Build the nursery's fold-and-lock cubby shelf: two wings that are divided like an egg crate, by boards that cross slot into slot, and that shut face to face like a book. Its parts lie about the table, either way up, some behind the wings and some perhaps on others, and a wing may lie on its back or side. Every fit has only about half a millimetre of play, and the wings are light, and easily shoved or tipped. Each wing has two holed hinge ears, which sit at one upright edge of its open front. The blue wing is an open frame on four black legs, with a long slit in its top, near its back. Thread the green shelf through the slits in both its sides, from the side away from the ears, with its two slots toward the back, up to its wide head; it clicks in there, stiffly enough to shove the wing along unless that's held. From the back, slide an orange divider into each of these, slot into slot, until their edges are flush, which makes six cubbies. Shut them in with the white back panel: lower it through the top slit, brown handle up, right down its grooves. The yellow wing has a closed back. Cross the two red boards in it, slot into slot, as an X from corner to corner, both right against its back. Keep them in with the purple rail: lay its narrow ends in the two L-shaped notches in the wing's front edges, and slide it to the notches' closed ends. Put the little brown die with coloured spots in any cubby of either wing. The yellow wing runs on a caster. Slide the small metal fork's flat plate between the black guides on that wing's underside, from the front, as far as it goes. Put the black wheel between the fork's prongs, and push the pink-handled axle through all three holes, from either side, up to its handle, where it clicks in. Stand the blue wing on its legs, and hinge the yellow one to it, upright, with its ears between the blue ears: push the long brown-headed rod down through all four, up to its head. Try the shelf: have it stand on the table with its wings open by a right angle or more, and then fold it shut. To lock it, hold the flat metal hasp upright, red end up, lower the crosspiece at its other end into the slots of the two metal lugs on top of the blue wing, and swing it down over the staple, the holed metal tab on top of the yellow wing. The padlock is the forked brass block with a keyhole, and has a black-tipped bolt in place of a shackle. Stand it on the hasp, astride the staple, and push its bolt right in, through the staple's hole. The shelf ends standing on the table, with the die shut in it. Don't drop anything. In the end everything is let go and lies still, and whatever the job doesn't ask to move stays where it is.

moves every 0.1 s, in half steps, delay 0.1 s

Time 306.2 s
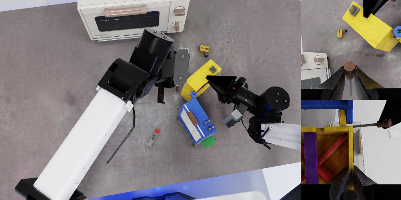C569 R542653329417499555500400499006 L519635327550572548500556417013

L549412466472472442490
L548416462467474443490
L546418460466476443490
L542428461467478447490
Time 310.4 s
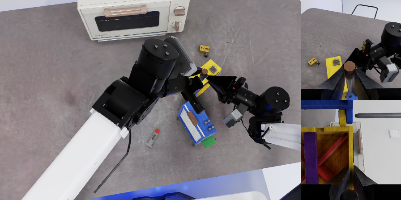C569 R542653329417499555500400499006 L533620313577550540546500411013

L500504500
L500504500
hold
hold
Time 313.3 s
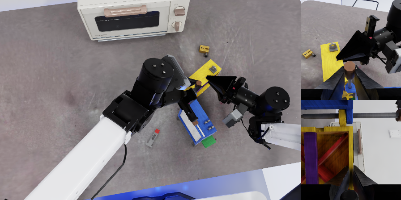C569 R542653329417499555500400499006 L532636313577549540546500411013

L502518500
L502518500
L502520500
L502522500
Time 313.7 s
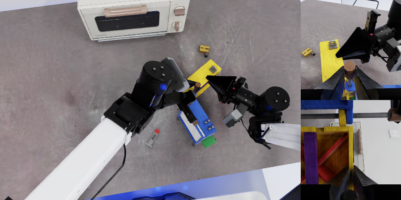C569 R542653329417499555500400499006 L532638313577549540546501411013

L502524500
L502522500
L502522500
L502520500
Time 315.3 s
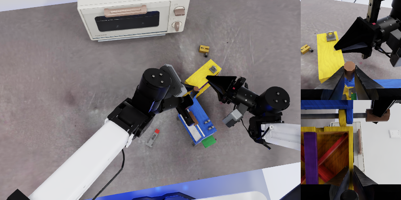C569 R542653329417499555500400499006 L532645313578548541546501411013

L498522498
L498524498
L496524497
L496526497497498506490
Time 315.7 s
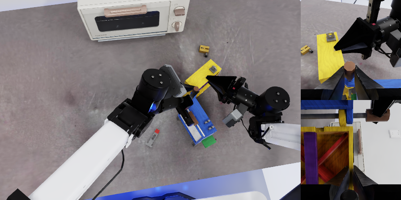C569 R542653329417499555500400499006 L533645313578547541546501411013

L496528497495498505490
L496530497495500505490
L495530495495500505490
L494532497495498507490
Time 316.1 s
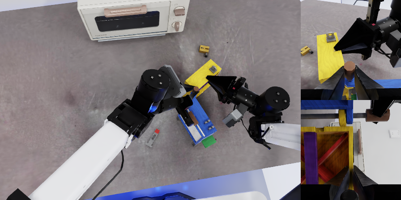C569 R542653329417499555500400499006 L533645313579546541545501411013

L494534497495498507490
L495536495495498507490
L495536495495498507490
L495536495493498509490
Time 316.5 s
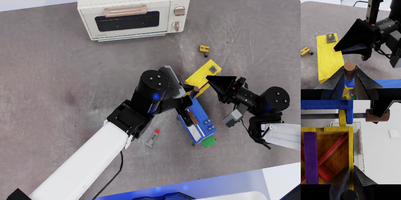C569 R542653329417499555500400499006 L533645313579545541545501411013

L495536495493498509490
L495536495493498509490
L495536495493498509490
L495536495493498509490
L494534497493498509490
L494532497493498509490
L495530495495498507490
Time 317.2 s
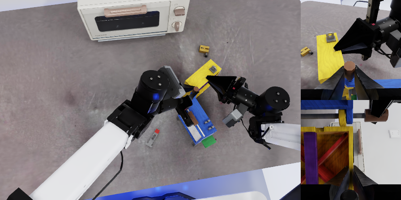C569 R542653329417499555500400499006 L533646313579546541545501411013

L495516495497498506490
L494516497497498506490
L496516497497500506490
L496516497497500506490
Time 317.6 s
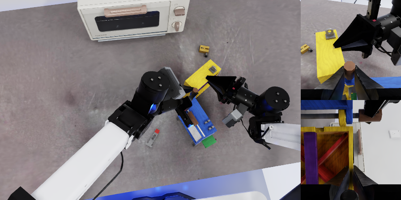C569 R542653329417499555501400500006 L532647313579546541546501411013

L498506498498500502490
L500494500500500500490
L500494500500500500518
L500496500500500498518
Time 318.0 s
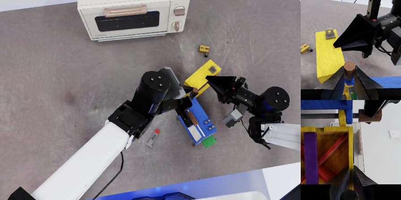C569 R542653328417499555501400500006 L532648313578548541546501411015

L504490501501500496512
L510474501505502491500
L510474501503504490500
L510474501503504490500
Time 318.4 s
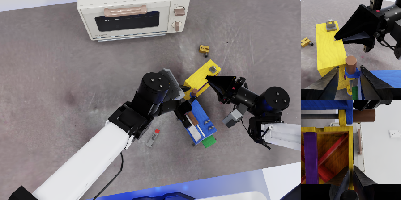C569 R542653328417499555501400500006 L531650313576550541547501412030

L510474501503502492500
L508476503505500493500
L506480503505500495500
L502486502
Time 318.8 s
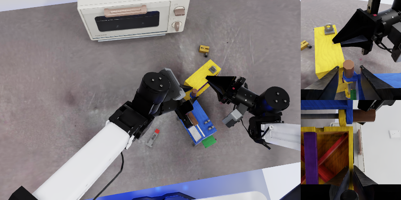C569 R542653328417499555501400499006 L532649313578548541546501411030

L500492502
L500494502
L500496502
hold
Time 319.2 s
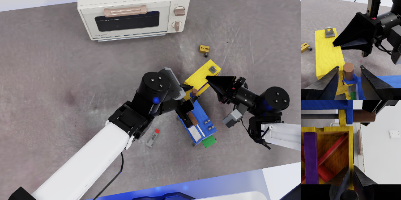C569 R542653328417499555500400499006 L532648313578547541546501411030

hold
hold
L500480500
L500462500
L500448498501504496500
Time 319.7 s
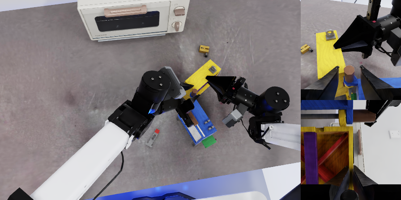C569 R542653328417499555500400499006 L533645313578546541546501411030

L500446498499508494500
L498478498499506496471
L499508496498504498471
L501526496498504500485
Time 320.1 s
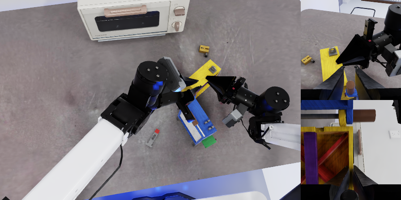C569 R542653328417499555500400499006 L533636313581543539543501410008

L502524500
L502520502
L500514500
L500510500
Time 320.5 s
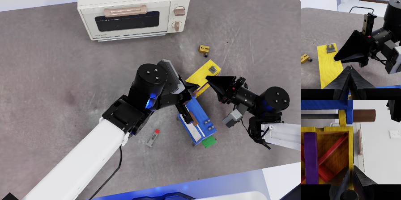C569 R542653328417499555500400499006 L533639313582542538542500409000

L500508500
L500508500
L500508500
L500508500
L500506500
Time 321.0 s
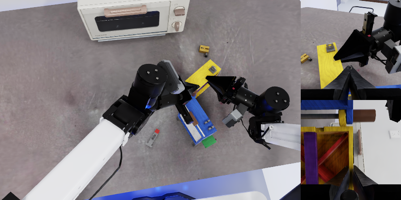C569 R542653328417499555500400499006 L533639313582542538542500409000

hold
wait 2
L500506500
L500514500
L500516502
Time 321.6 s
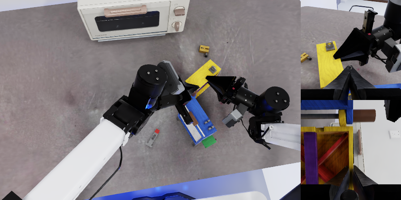C569 R542653328417499555500400499006 L533641313582543538542500409000

L500516502
L500508502
L500504500
L500504500
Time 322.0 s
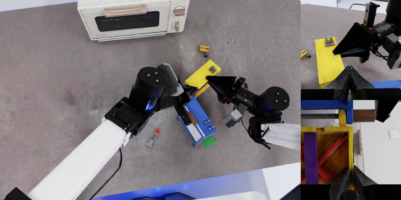C569 R542653328417499555500400499006 L533644313582543538542500409000

L500506500
L500506500
L500508498
L498510498
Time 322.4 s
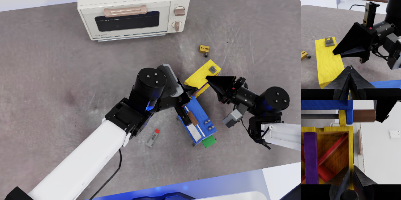C569 R542653328417499555500400499006 L533644313582542538542500409000

L498514498
L496516497
L496516497
L496516497
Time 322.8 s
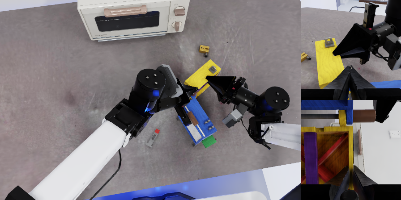C569 R542653328417499555500400499006 L533644313583541538541501409000

L496516497
L496516497
L496514497
L496514497
L496512497
L498512498
L498512498
L498510498
L498510498
L498510498
L498510498
R500500500500498500517 L498510498
R500500500500498500517 L498510498
R500500500502498500513 L498510498
